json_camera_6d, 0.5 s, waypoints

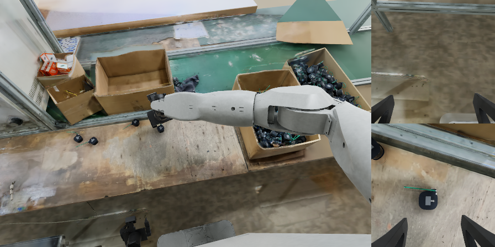R -117 -18 858, -15 22 96, 89 -39 23, 59. L -244 502 928, -14 -21 97, 98 -19 10, 89. Base. Head -12 58. Camera 837, -1 -51 -86
{"right": {"position": [-0.117, -0.018, 0.858], "rotation": [-0.431, -0.892, 0.139, 0.890, -0.394, 0.230], "gripper": 0.059}, "left": {"position": [-0.244, 0.502, 0.928], "rotation": [-0.161, -0.958, -0.236, 0.977, -0.189, 0.099], "gripper": 0.089}, "base": [0.000, 0.000, 0.000], "head": [-0.211, 1.017]}

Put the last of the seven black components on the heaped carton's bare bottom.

{"right": {"position": [-0.123, -0.014, 0.859], "rotation": [-0.431, -0.892, 0.136, 0.889, -0.395, 0.232], "gripper": 0.059}, "left": {"position": [-0.245, 0.503, 0.928], "rotation": [-0.162, -0.958, -0.236, 0.977, -0.189, 0.100], "gripper": 0.089}, "base": [0.000, 0.000, 0.000], "head": [-0.211, 1.017]}
